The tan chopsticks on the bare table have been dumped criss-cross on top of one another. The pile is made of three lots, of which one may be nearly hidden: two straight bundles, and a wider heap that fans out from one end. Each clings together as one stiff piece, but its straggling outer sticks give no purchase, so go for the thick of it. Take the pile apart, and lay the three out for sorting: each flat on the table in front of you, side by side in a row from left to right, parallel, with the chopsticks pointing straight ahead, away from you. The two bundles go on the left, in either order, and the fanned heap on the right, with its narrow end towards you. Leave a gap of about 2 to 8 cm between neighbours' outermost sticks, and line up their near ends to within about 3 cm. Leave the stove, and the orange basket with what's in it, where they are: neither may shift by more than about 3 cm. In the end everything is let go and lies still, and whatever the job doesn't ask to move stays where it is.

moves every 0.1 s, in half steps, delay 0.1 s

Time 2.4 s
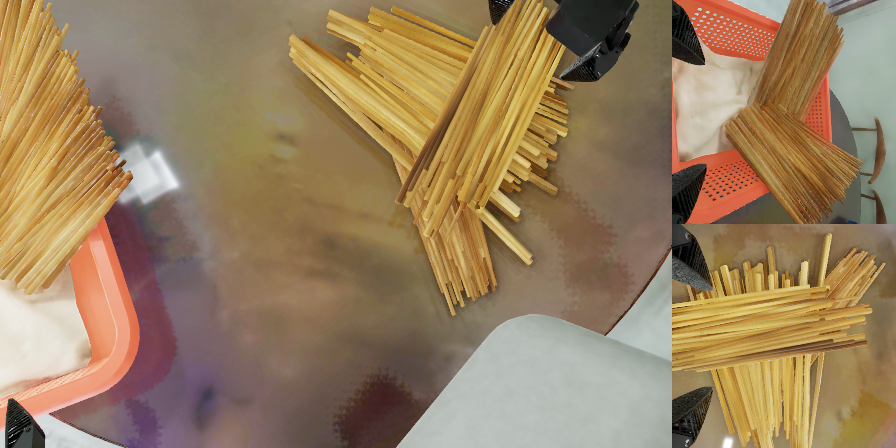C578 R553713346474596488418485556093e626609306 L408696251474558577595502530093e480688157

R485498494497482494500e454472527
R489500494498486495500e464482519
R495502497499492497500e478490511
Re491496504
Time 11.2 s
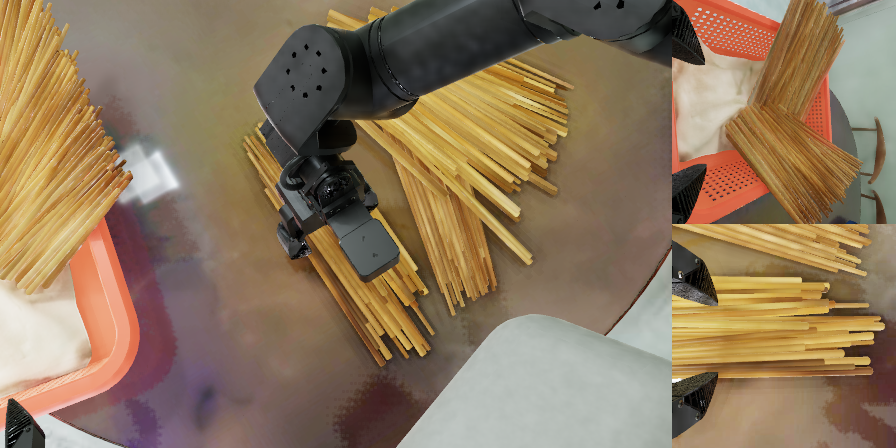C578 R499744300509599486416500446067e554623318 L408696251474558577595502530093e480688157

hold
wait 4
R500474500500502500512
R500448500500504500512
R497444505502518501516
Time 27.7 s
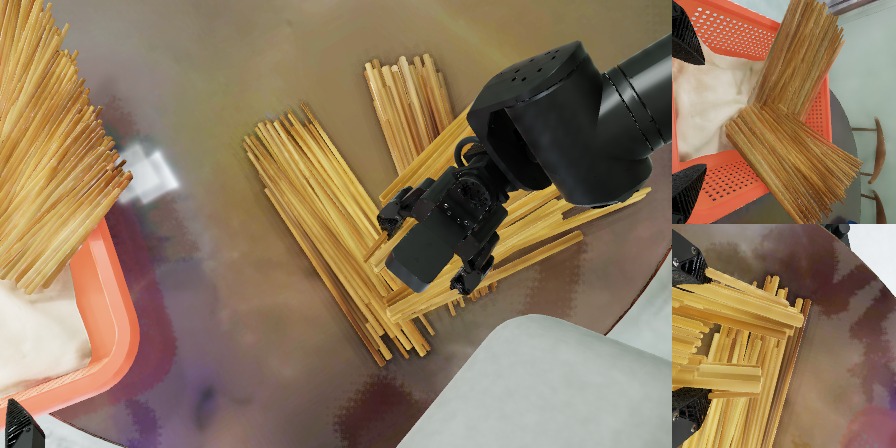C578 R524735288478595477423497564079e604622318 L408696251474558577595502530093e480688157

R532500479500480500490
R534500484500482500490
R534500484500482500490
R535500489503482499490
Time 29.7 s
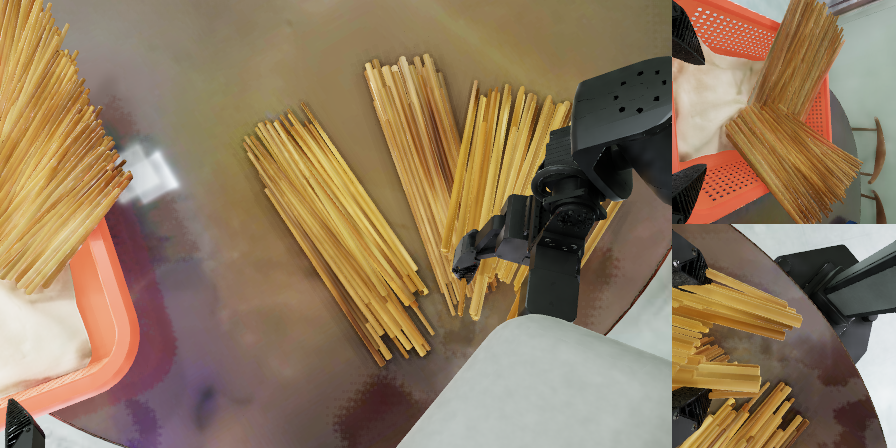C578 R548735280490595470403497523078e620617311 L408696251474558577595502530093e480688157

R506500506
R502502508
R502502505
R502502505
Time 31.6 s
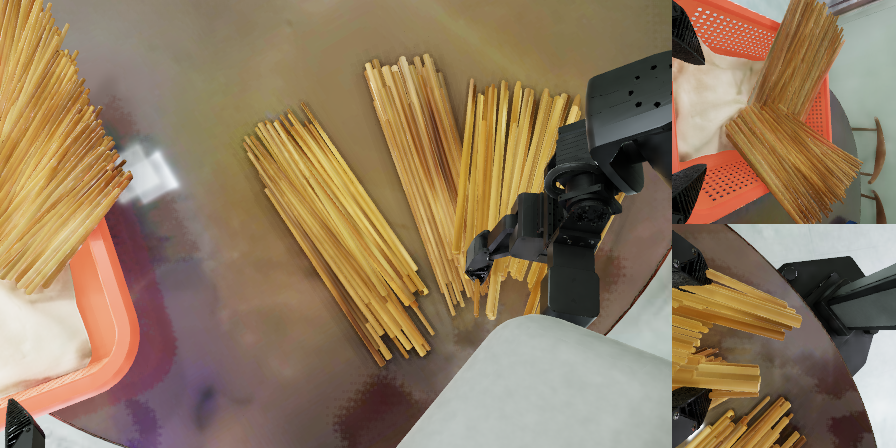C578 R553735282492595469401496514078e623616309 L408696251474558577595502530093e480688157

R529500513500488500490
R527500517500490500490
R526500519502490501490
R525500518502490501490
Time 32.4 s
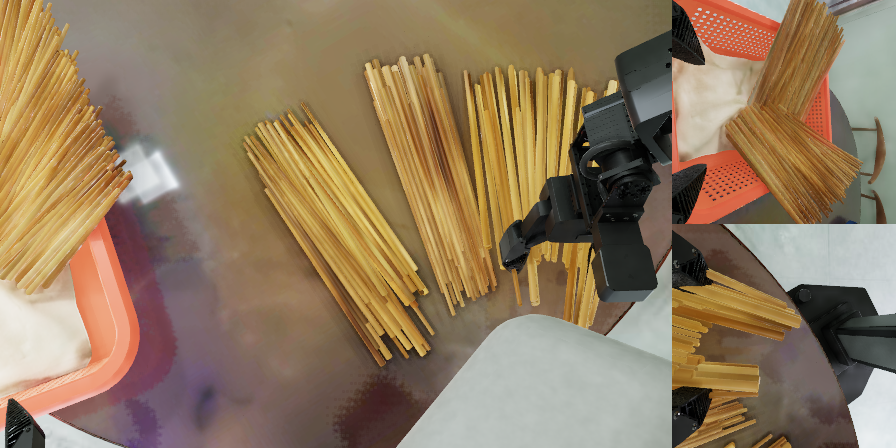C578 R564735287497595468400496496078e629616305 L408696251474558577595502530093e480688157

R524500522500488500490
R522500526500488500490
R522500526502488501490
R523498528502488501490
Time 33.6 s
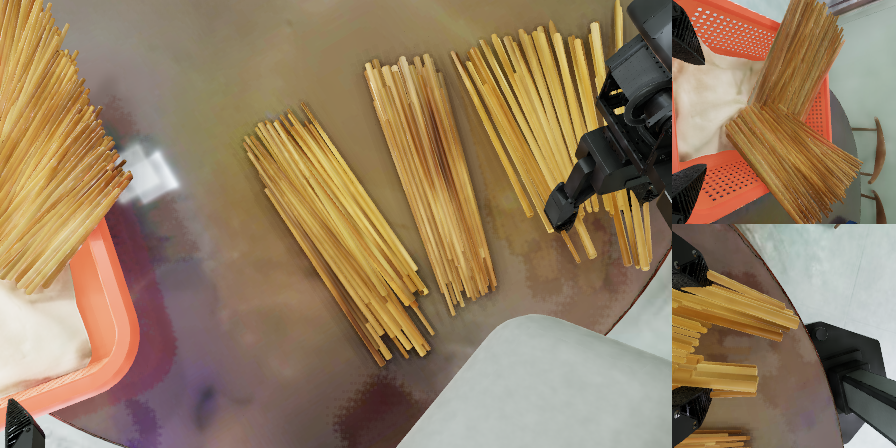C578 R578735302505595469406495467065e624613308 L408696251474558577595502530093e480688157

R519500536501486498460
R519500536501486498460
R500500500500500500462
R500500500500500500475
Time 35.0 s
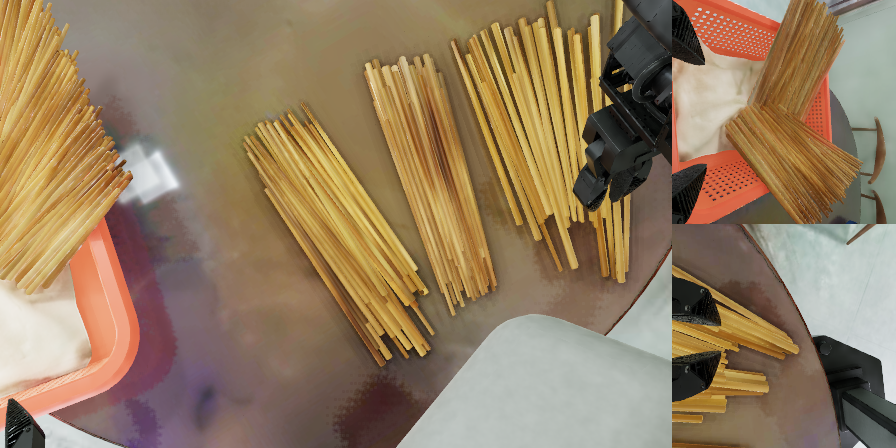C578 R581735308508595470408495460037e621611310 L408696251474558577595502530093e480688157

R500500500500500500540
R500500500500500500540
R500500500500500500531
R500500500500500500518
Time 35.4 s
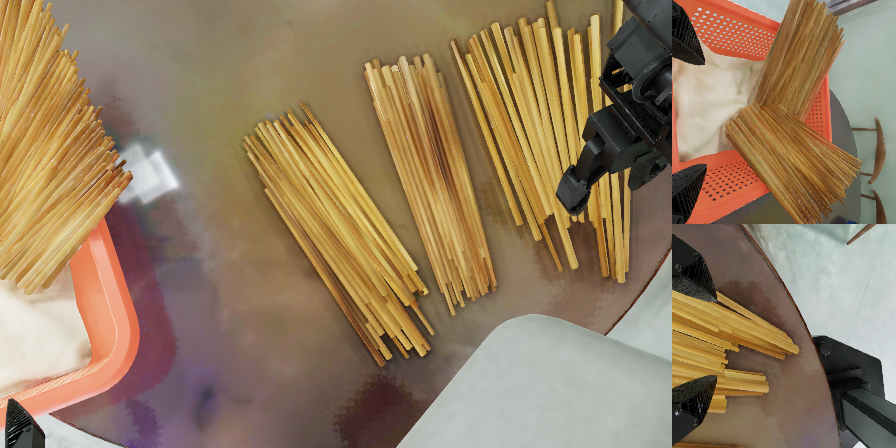C578 R581735308508595470408495460084e621611310 L408696251474558577595502530093e480688157

R500500500500500500508
hold
hold
hold
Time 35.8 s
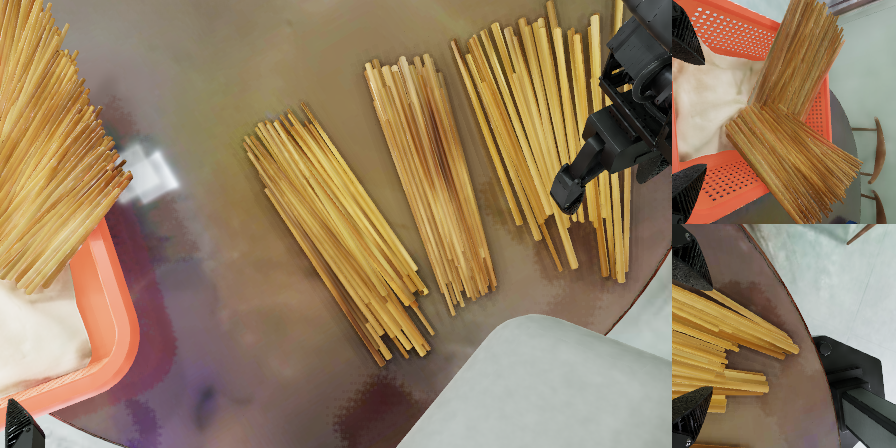C578 R581735308508595470408495460092e623612308 L408696251474558577595502530093e480688157

hold
R496500495506502501500
R490500493513506505500
R486500483519508508500
R482502483523508508500
R480510482527510510500
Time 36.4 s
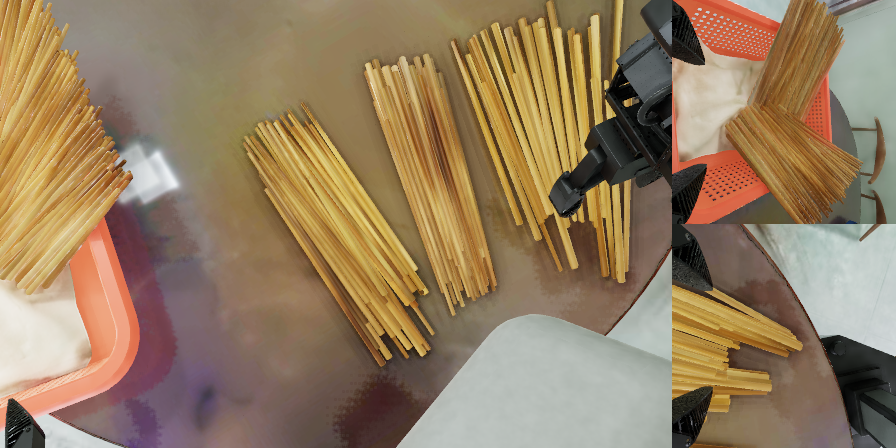C578 R580736307505598483407498464092e633618300 L408696251474558577595502530093e480688157

R482520488529512509500
R483526489525512509500
R489526492519508508500
R497518494510504503500
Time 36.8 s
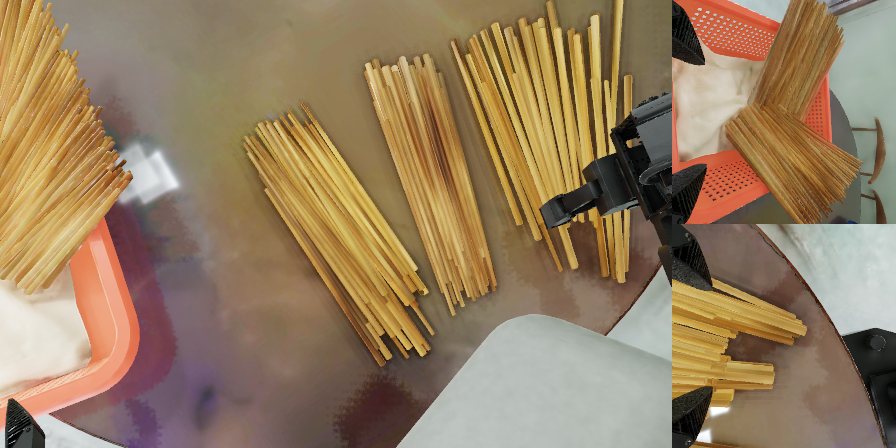C578 R578740306499600502404500471092e643629287 L408696251474558577595502530093e480688157

R498516492
R497516496
R501516498
R502514501
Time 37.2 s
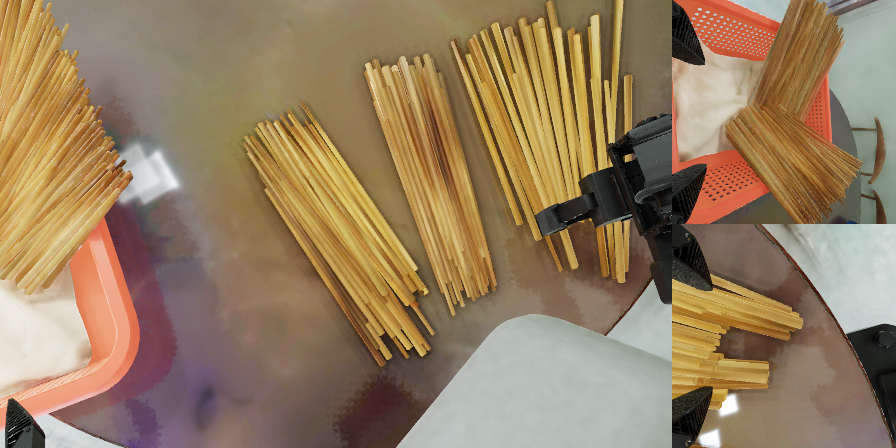C578 R577744305499600502404500471092e643629287 L408696251474558577595502530093e480688157

R502512501
R502512501e490486519
R503512499e486480522
R504508502e486476522
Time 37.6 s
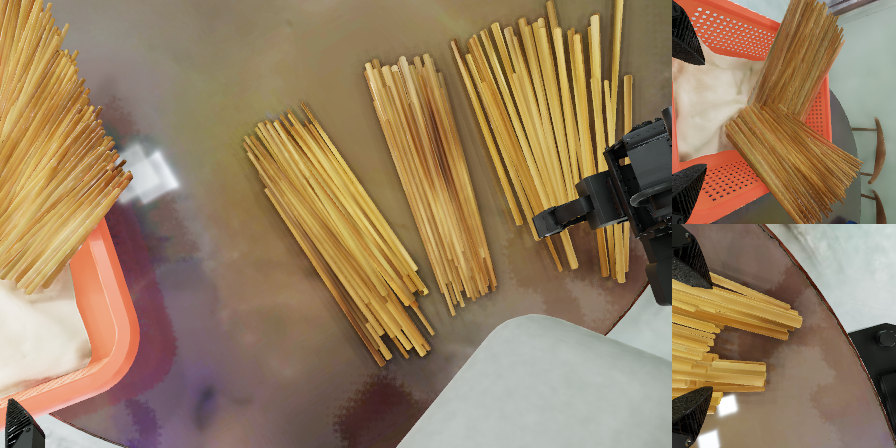C578 R578746305499600502404500471092e640626291 L408696251474558577595502530093e480688157

R498504504
R496500507e492482514
R498500504e493482512
R497498505e493480512
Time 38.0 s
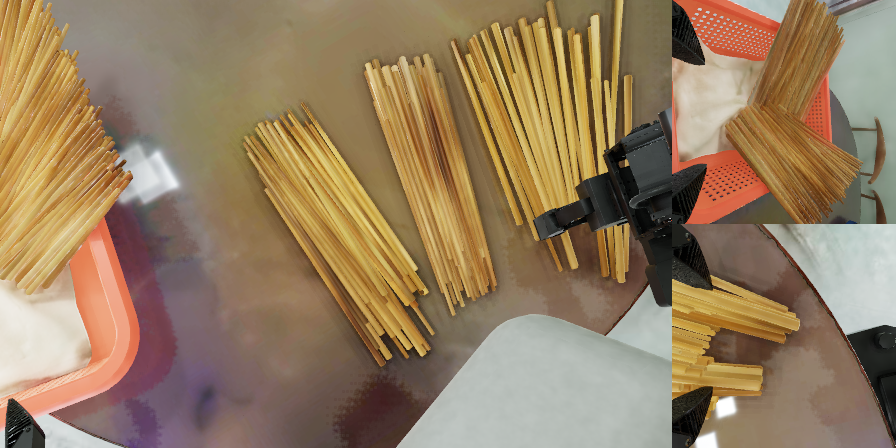C578 R578747304499600502404500471092e640625292 L408696251474558577595502530093e480688157

R497498505e494482511
R498498504e494482511
R498498504e495484509
R496498503e495484509
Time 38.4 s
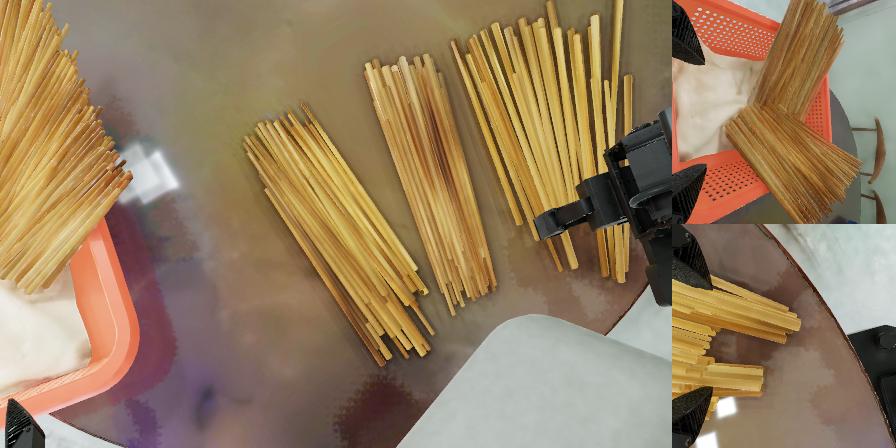C578 R578747305499600502404500471092e639625293 L408696251474558577595502530093e480688157

Re495484509
Re495484509
R496498503e495484509
R497498501e495486509
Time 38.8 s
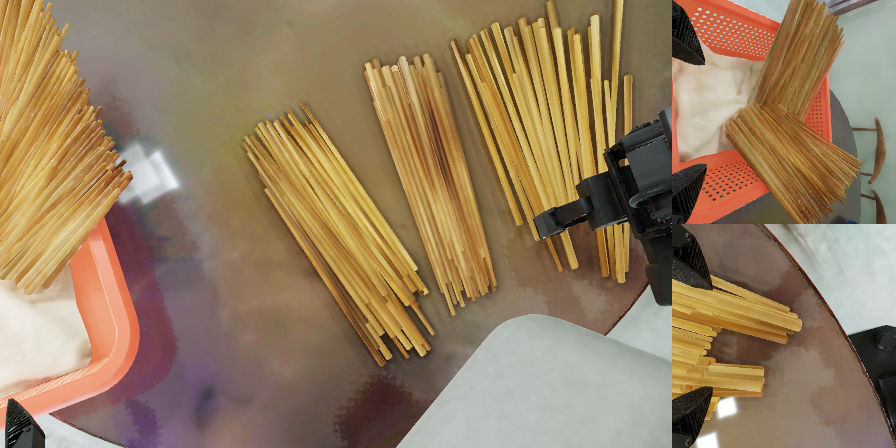C578 R578747305499600502404500471092e639625293 L408696251474558577595502530093e480688157

Re495486509
Re496486507
R496498503e495486509
R497498501e496486507
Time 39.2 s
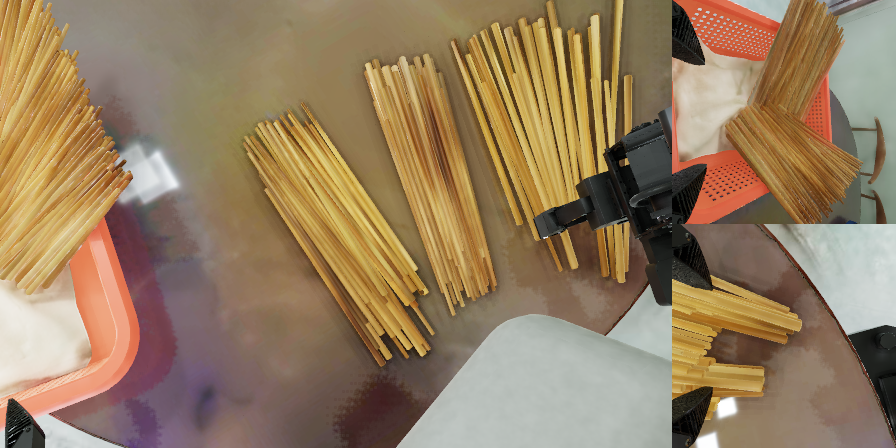C578 R578747305499600502404500471092e639625293 L408696251474558577595502530093e480688157

Re496486507
Re496486507
R497498501e496486507
R497498501e496486507
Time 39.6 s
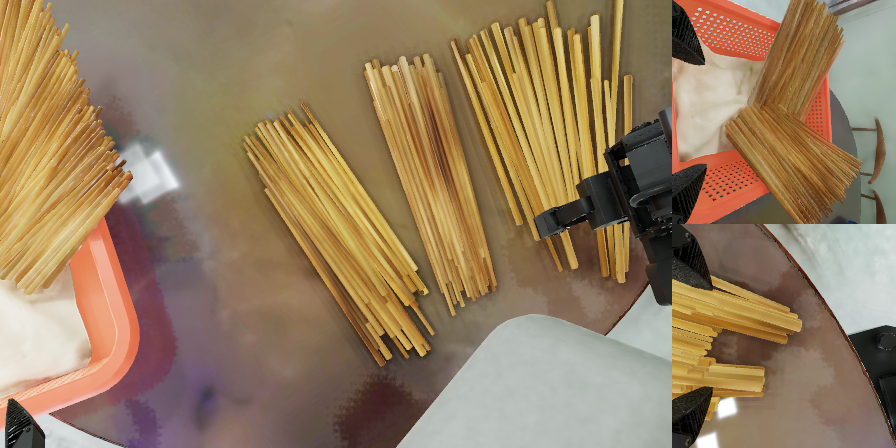C578 R578747305499600502404500471092e639624293 L408696251474558577595502530093e480688157

R497500501e496488507
R496500500e496488507
R496498500e496488507
R495498502e496488507
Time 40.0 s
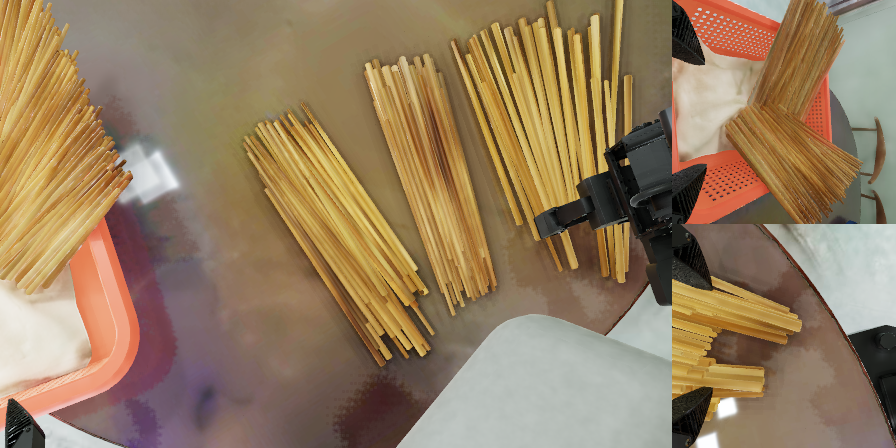C578 R578747305499600502404500471092e639624293 L408696251474558577595502530093e480688157

R495498509
R493500517
R502500522502496501500
R511500522502492501500
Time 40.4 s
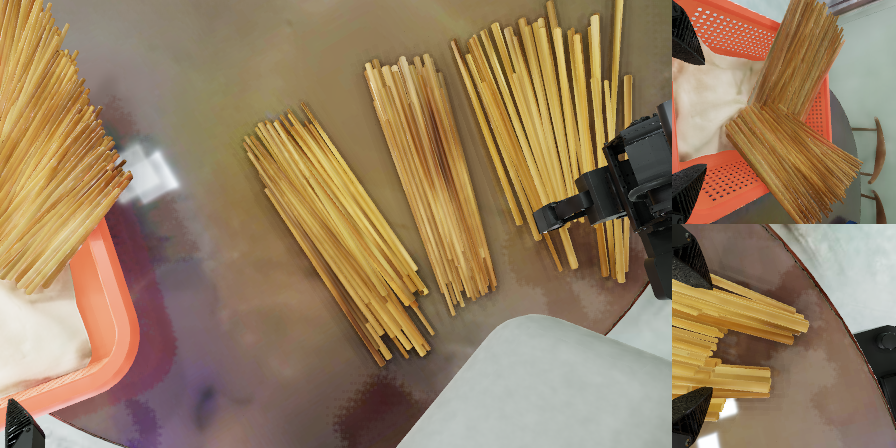C578 R577747307499600502405500470092e639624293 L408696251474558577595502530093e480688157

R529498522500486500500
R540498526501484498500
R551498532503480499500
R557500533503476499500
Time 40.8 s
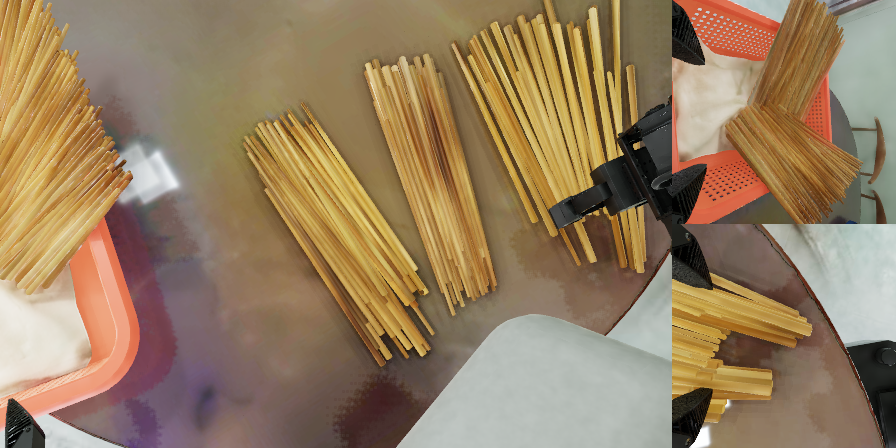C578 R584747310498600501409499458092e640623292 L408696251474558577595502530093e480688157

R561498539503476499500
R557498542503476499500
R552498546503476499500
R548498546503478499500
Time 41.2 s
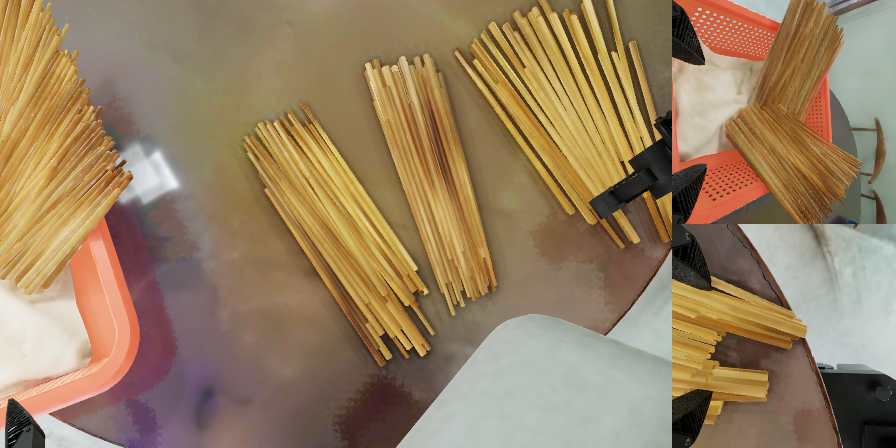C578 R596747317498600501419499442092e642621289 L408696251474558577595502530093e480688157

R541498550503478499500
R535498553503478499500
R518498560503482499500
R503498565503484499500
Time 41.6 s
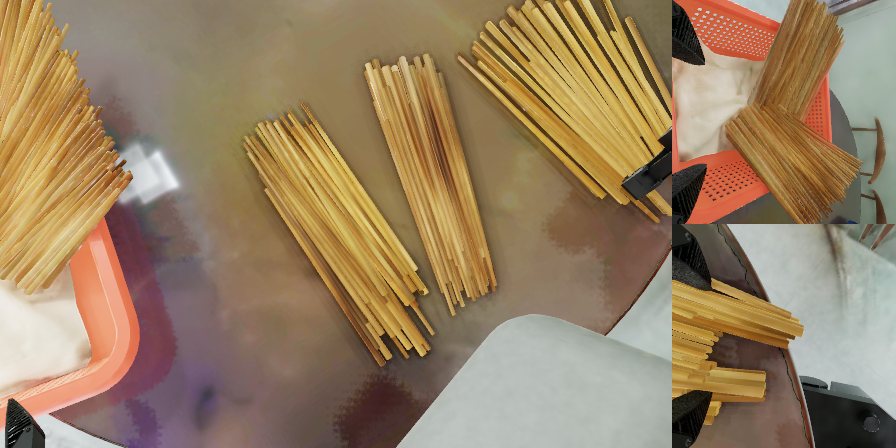C578 R603747326498600501428499430092e641621291 L408696251474558577595502530093e480688157

R478496554503494499500
R464496537503504499500
R463498523502506501500
R472500514500506500500
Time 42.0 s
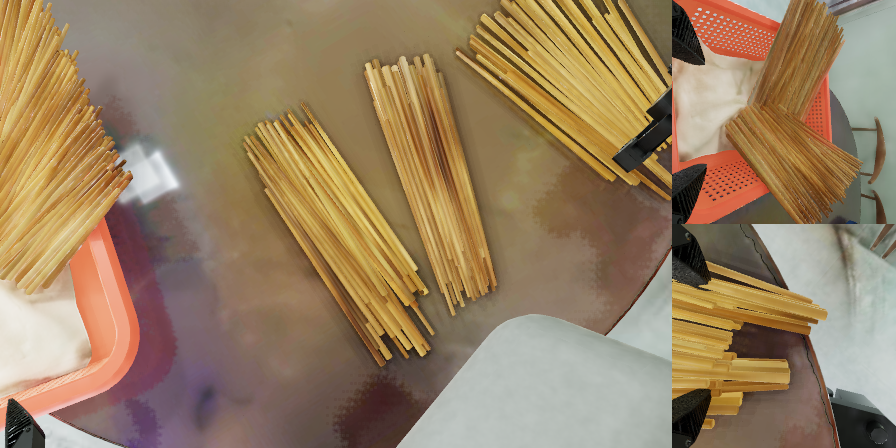C578 R599747333498600502428500430093e638623295 L408696251474558577595502530093e480688157

R471498512502506501500
R471498512
R476498507501502503500
R481498506
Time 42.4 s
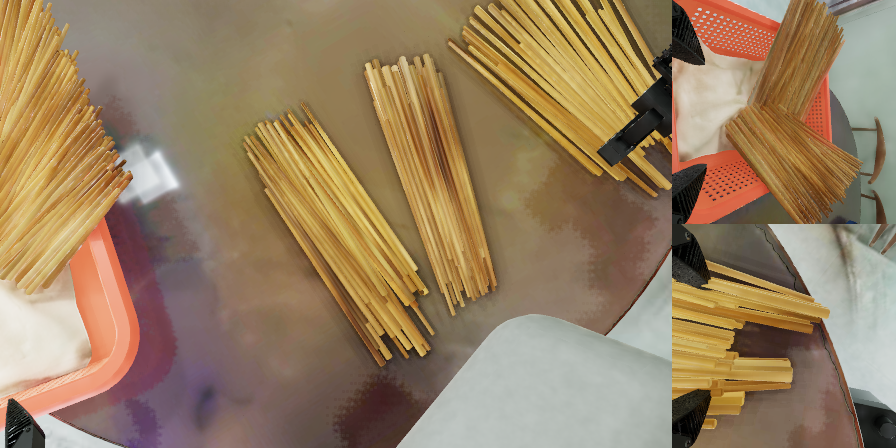C578 R595747334498600502426500433093e635624298 L408696251474558577595502530093e480688157

R483498507500502500500
R483498507500504500500
R480498507
R483500507502502501500
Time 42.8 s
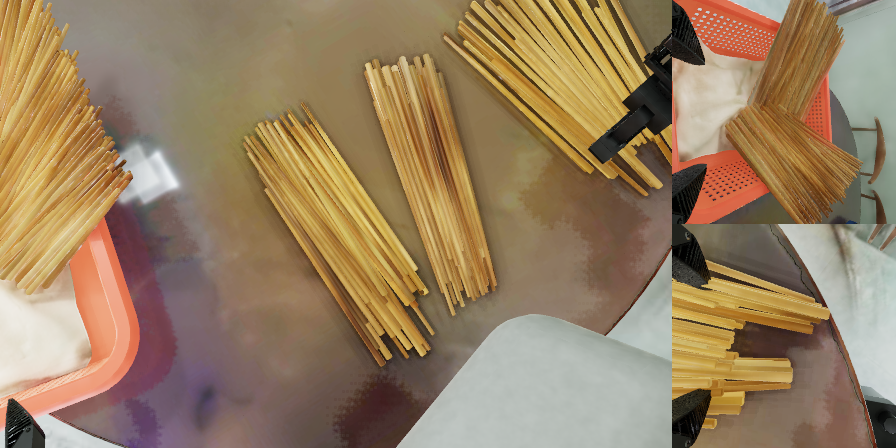C578 R593747335499600501424500435093e634624299 L408696251474558577595502530093e480688157

R483500507
R486500504
R492498502
R492498502
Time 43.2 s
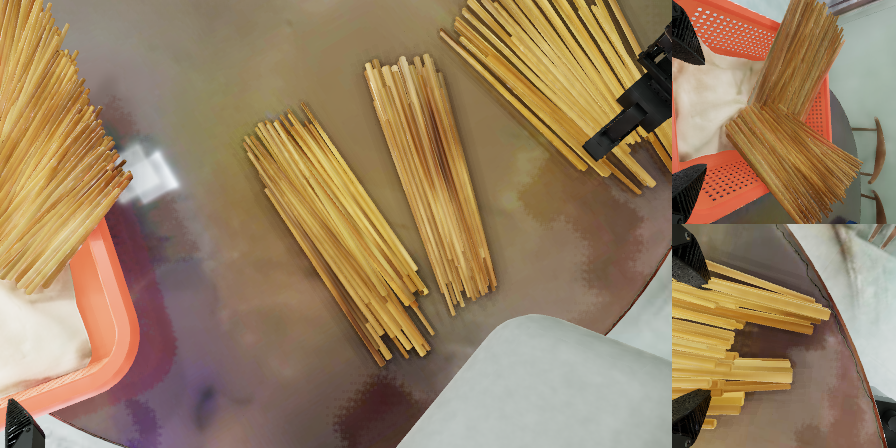C578 R591747335499600502424500435093e634625299 L408696251474558577595502530093e480688157

R492498502
R492498502
R492498502
R492498502
R495500502
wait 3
R503478495
R507456490
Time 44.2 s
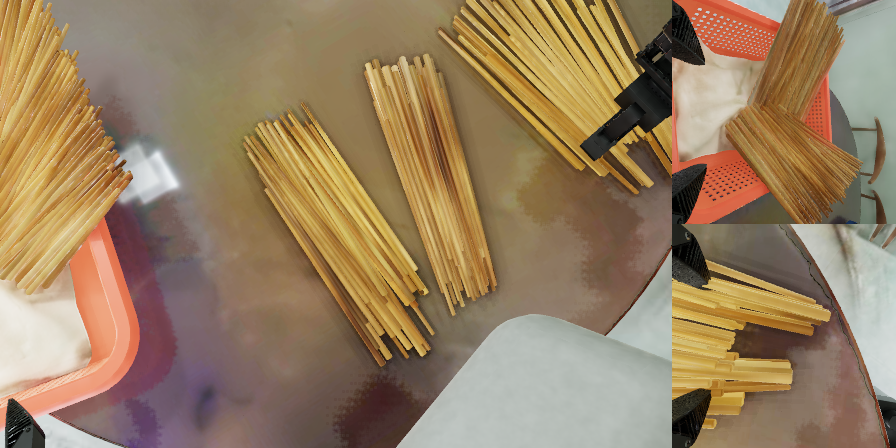C578 R591746335498600502424500435093e635624298 L408696251474558577595502530093e480688157

R505434487500508500500
R500424484500514500500
R469438486500514500500
R447460489500514500500
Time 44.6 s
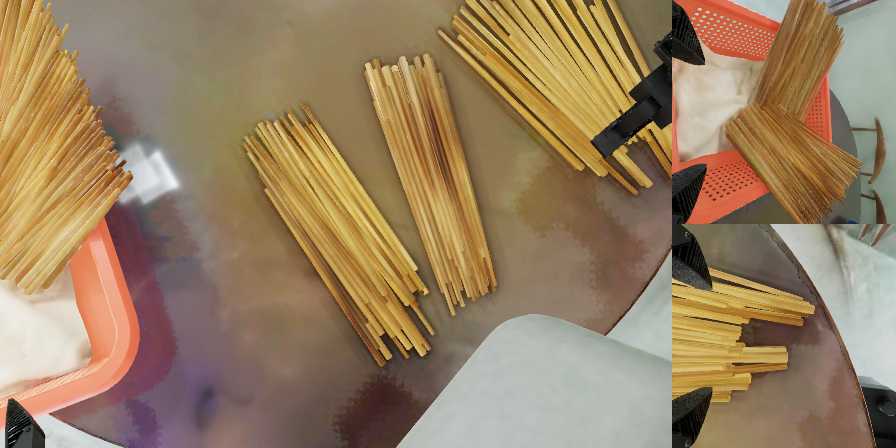C578 R589733332499600502419500441093e637621296 L408696251474558577595502530093e480688157

R439472487500512500500
R439482487500512500500
R433488489498512499500
R434492487498510499500
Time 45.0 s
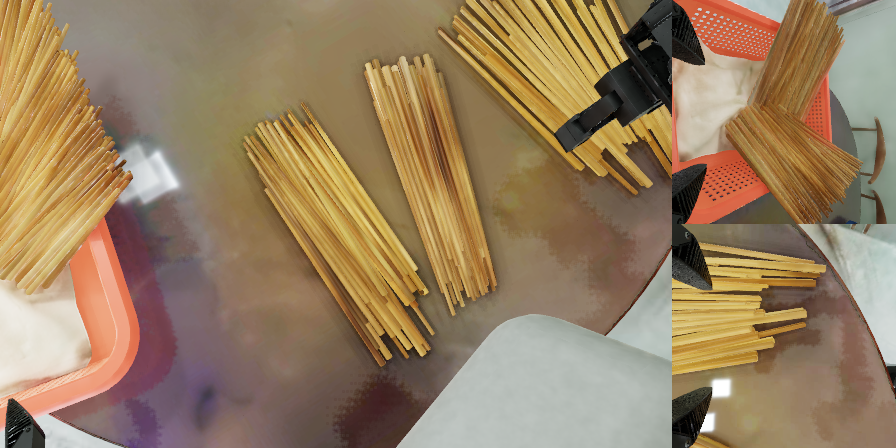C578 R575728330499600502414500450093e634622299 L408696251474558577595502530093e480688157

R434494487498510499500
R435494485498510499500
R435494485498510499500
R435494485498512499500
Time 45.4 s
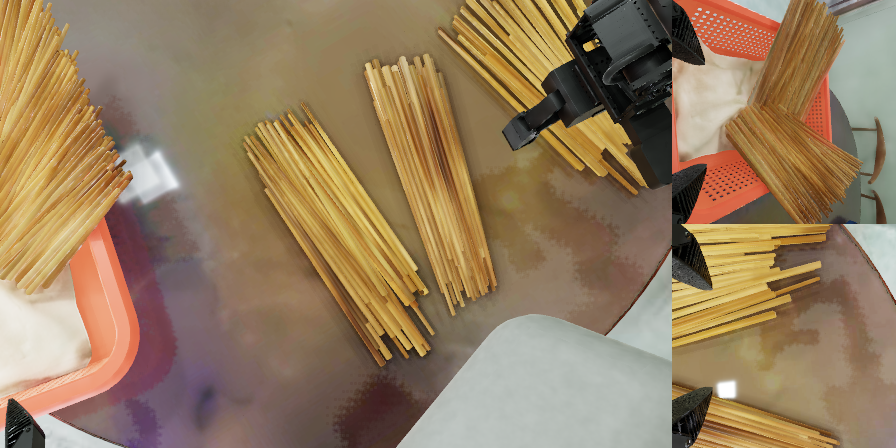C578 R561726329499600502410500457093e628624304 L408696251474558577595502530093e480688157

R433494485498512499500e468526521
R435494485498510499500e469528520
R433496485497510501500
R435494485497510501500
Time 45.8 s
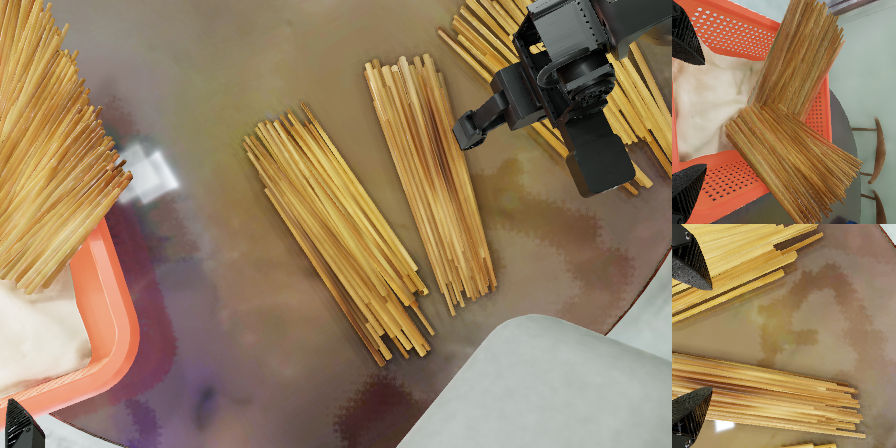C578 R547724327499600501406500466093e622628309 L408696251474558577595502530093e480688157

R443494488498510499500
R462496491498506499500
R468498492498504499500
R473498495498506499500
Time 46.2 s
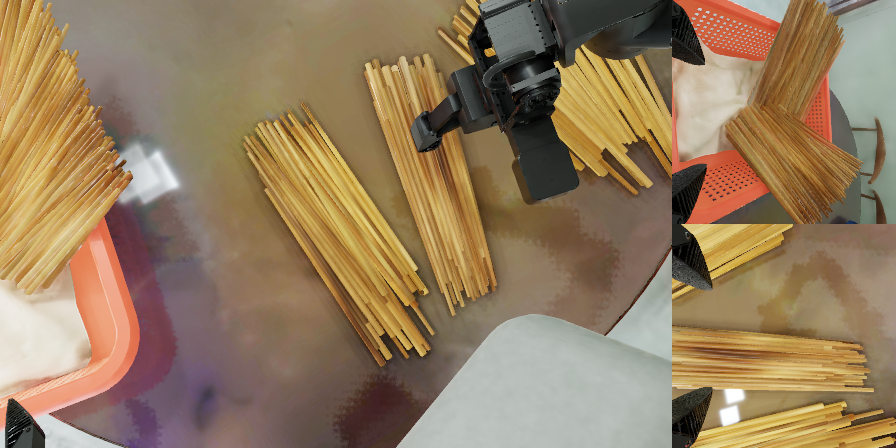C578 R538723325500600500404500471093e615630312 L408696251474558577595502530093e480688157

R473498495
R480498498501504498500
R485498499
R488498498
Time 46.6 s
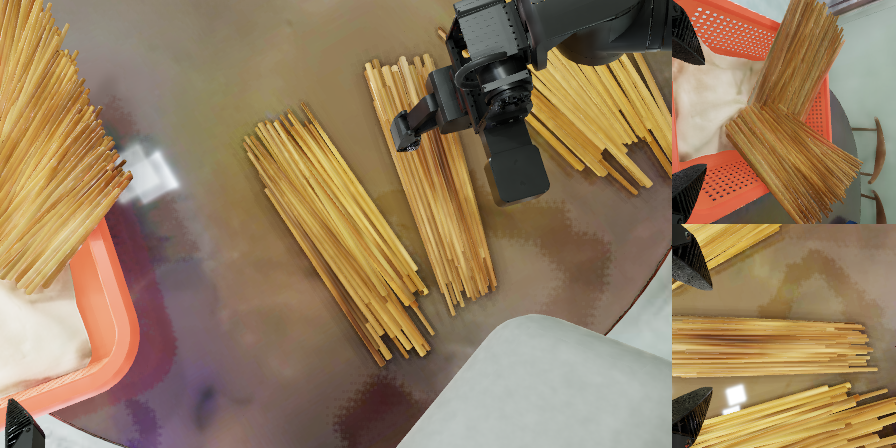C578 R533723324500600500403500474093e612632314 L408696251474558577595502530093e480688157

R490498497500502500500
R491498500
R492500498
R490500497498502499500
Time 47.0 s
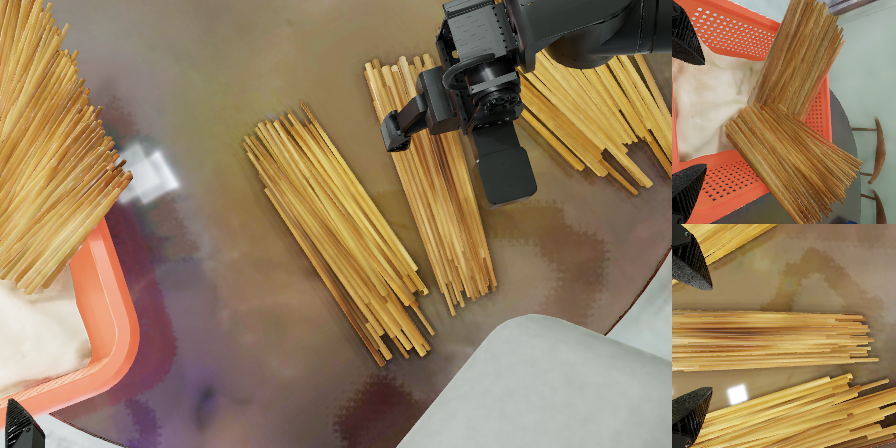C578 R530722324500600500403500475093e610632314 L408696251474558577595502530093e480688157

R494500499
hold
hold
R504500502
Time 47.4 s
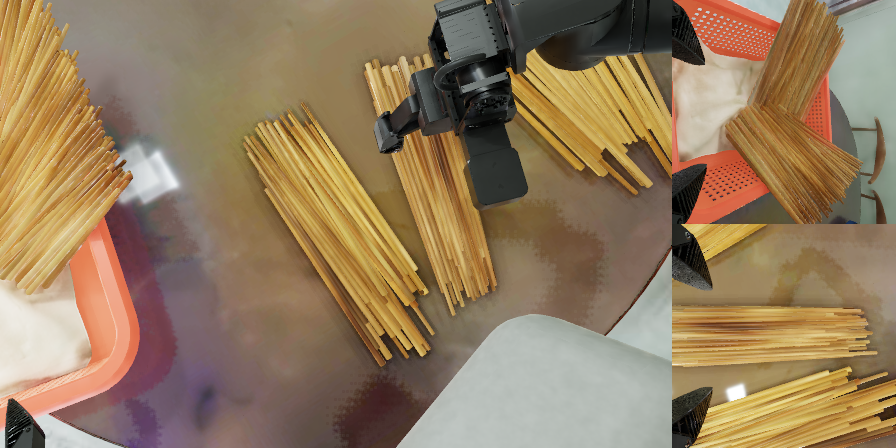C578 R529722324500600500403500476093e609633315 L408696251474558577595502530093e480688157

R504500502
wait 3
R505518496
R505536491
R509558484
R506564480499500497500
R507544483
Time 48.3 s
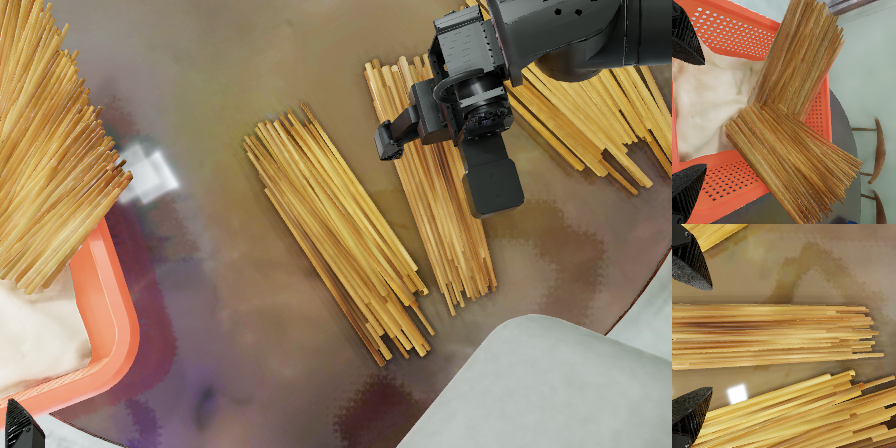C578 R530731323500600501403500477093e608635314 L408696251474558577595502530093e480688157

R505536487
R504538493
R506540489
R505532491
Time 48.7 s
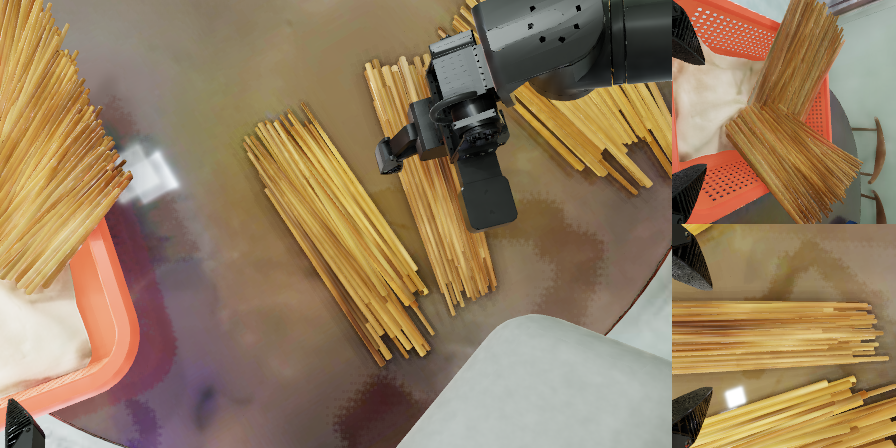C578 R530738321500600500403500476093e607638314 L408696251474558577595502530093e480688157

R503520495
R502516496
R500516496
R502518496
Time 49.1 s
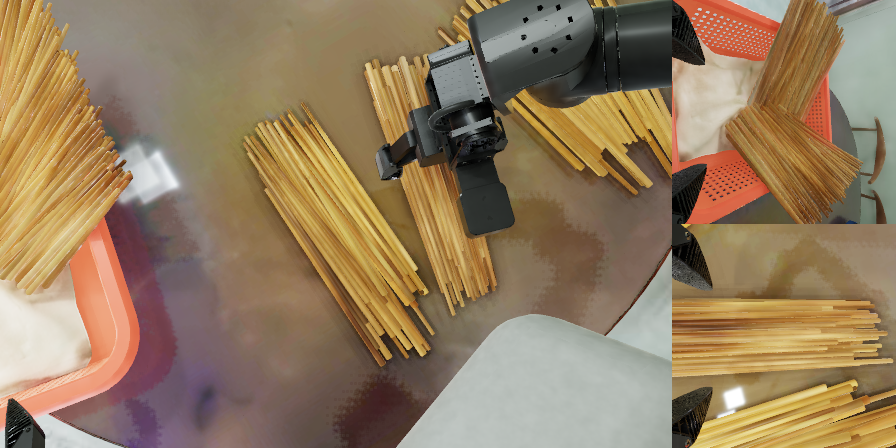C578 R530741321500600500403501476093e606639314 L408696251474558577595502530093e480688157

R502516496
R502516496e497516496
R502516496e498516495
R502514496
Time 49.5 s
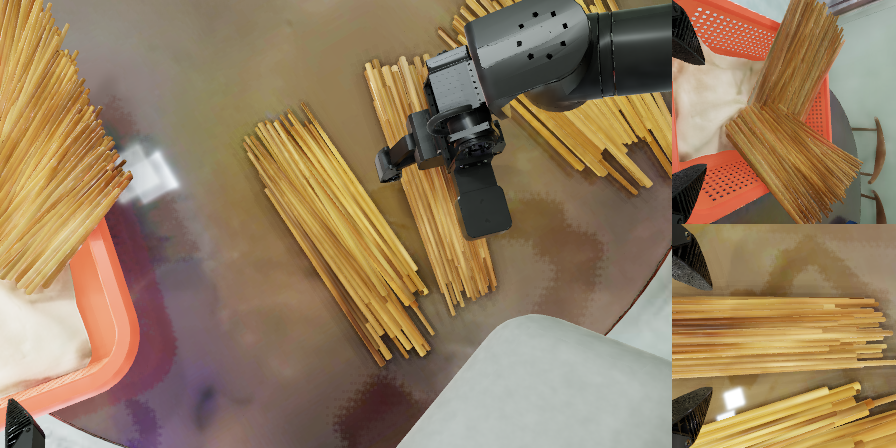C578 R531744320501600500403501476093e606641314 L408696251474558577595502530093e480688157

R499510497
R499506497
R500502496
hold
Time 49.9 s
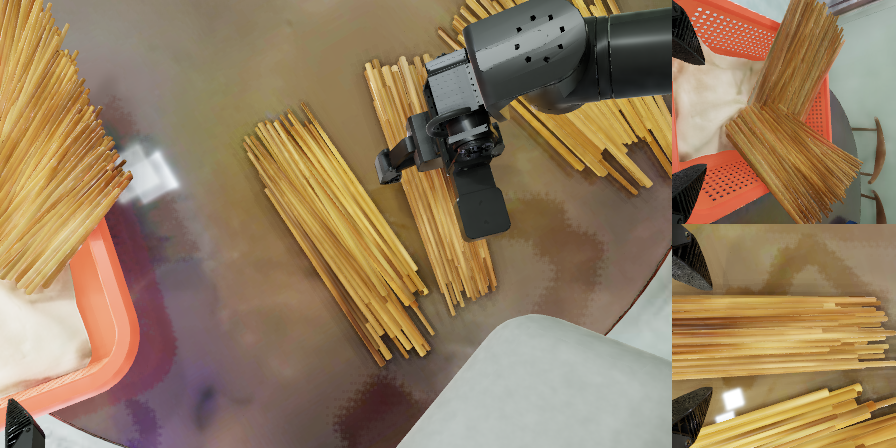C578 R531745320501600500403501476093e606642313 L408696251474558577595502530093e480688157

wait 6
R502502501498500499460
R502502501498500499460
R499500502500500500460
R498498499500500500460
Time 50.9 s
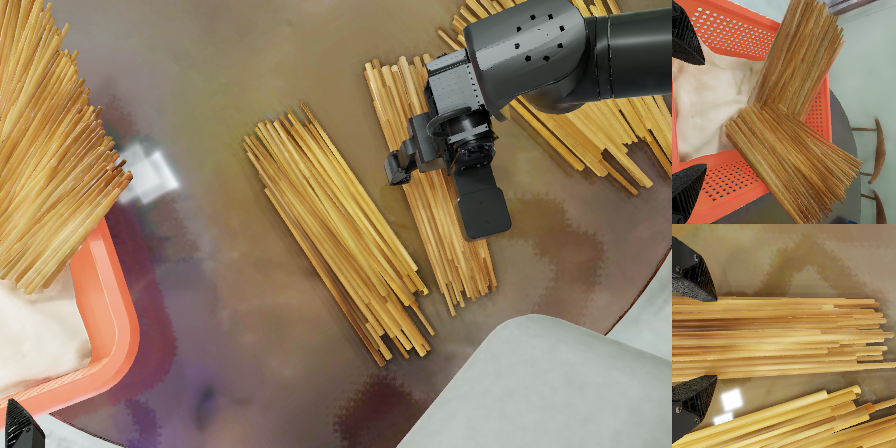C578 R531745320501600499403501476056e606642313 L408696251474558577595502530093e480688157

R498500499500500500460
R498500499500500500460
R497500501500500500460
R497500501500500500460
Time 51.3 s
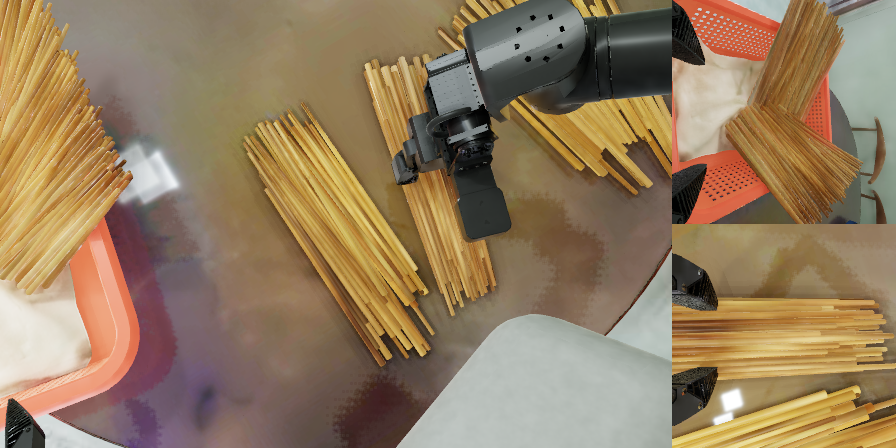C578 R531745320501600500403501477053e606642313 L408696251474558577595502530093e480688157

R498488499
R498478499
R495460502
R493450505
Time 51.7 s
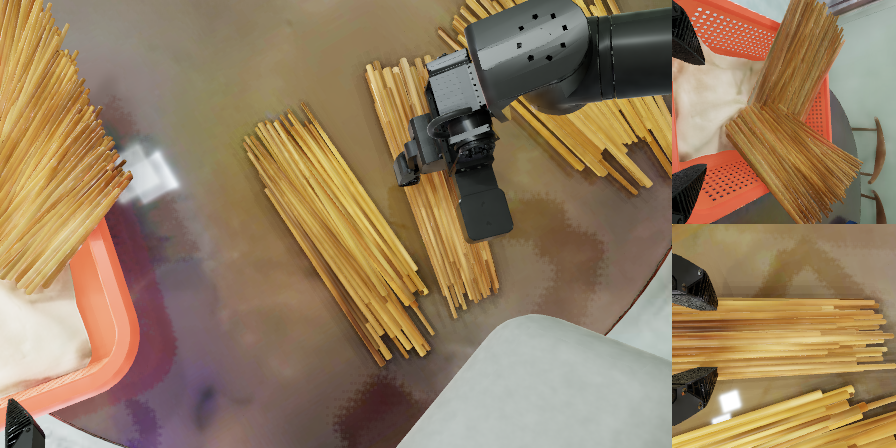C578 R532742319502600499403502476053e606641313 L408696251474558577595502530093e480688157

R493466505
R494486506
R498496504
R498496504
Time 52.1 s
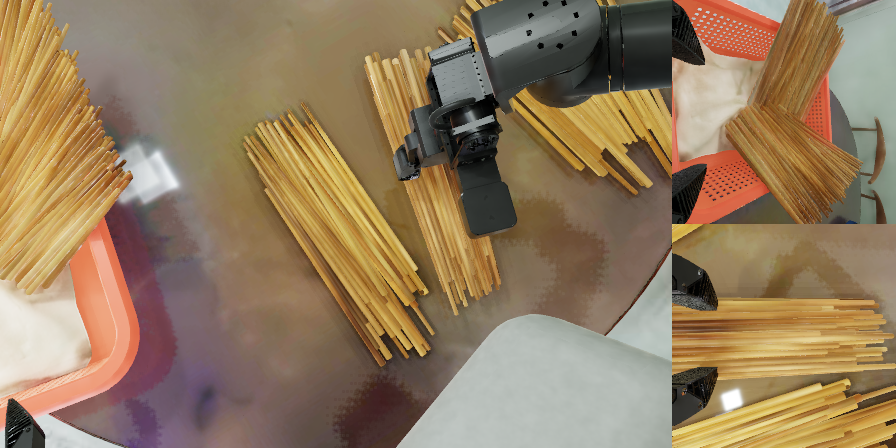C578 R531737320502600500403501477053e607639314 L408696251474558577595502530093e480688157

R498496504
R496496503
R496496503
R496498503
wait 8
R502500501500492500490
R503500499502484501490
R505500503502478501490
R506500501501474503490
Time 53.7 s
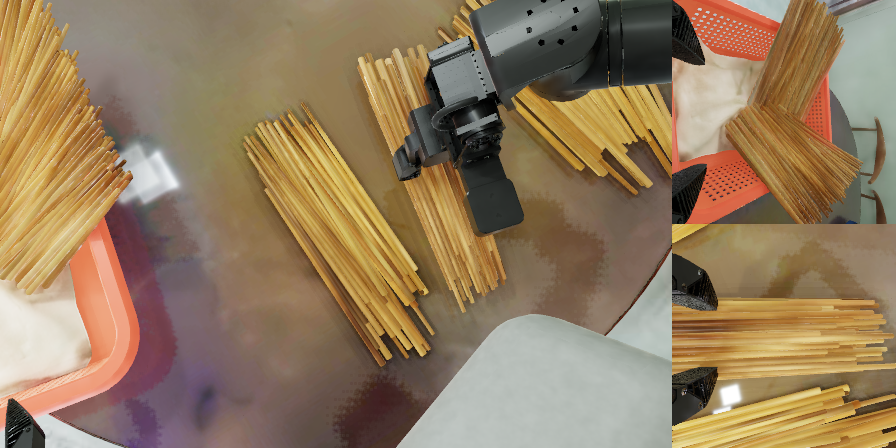C578 R531737320501600500406500466053e607638314 L408696251474558577595502530093e480688157

R508500507502470501490
R509502505502468501490
R515510510502478501490
R522516510500490500490
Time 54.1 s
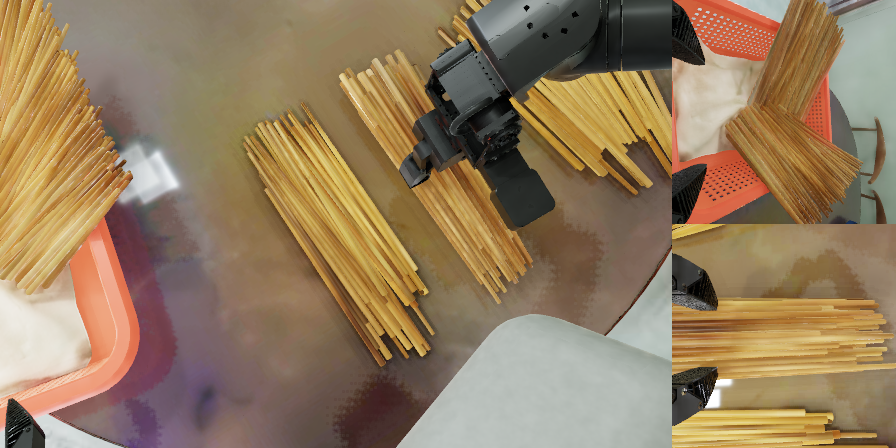C578 R532738320499600501415499448053e607637314 L408696251474558577595502530093e480688157

R525518509
R518512505501498498490
R509514500
R505516498
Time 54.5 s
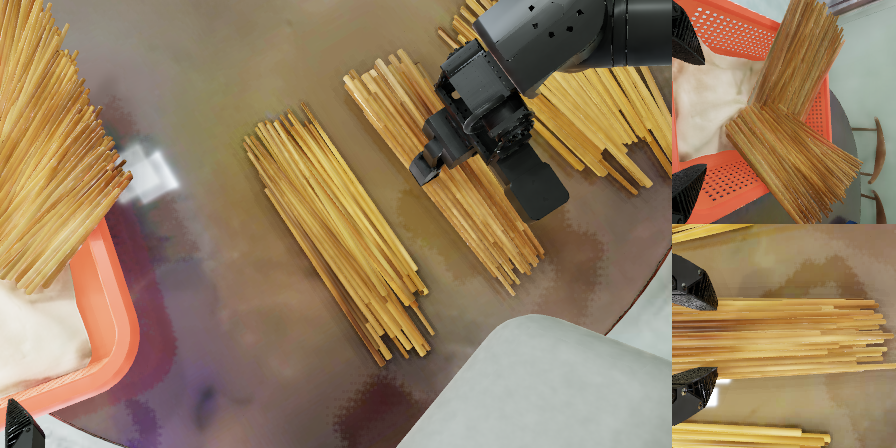C578 R535740322499600501416500446053e607637314 L408696251474558577595502530093e480688157

R504516497
R504516497
R504514497
R504514497
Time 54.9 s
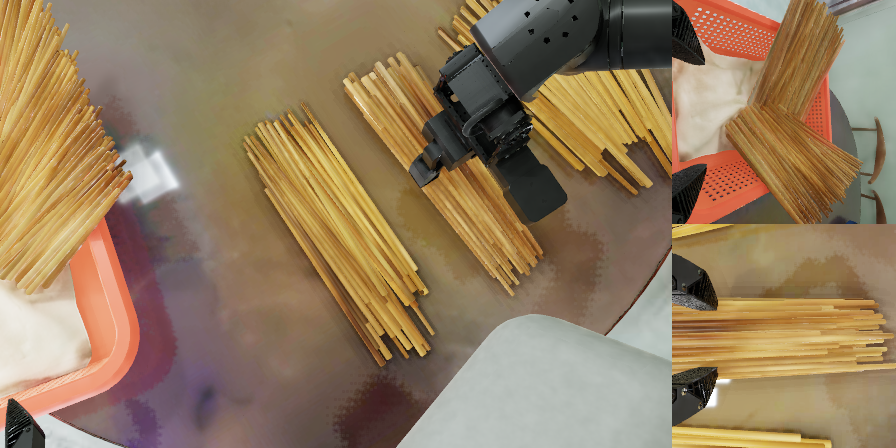C578 R535742322499600501416500446053e606638314 L408696251474558577595502530093e480688157

R504514497
R504510497498500499528
R504506497498500499528
R504504497500500500525e503510495
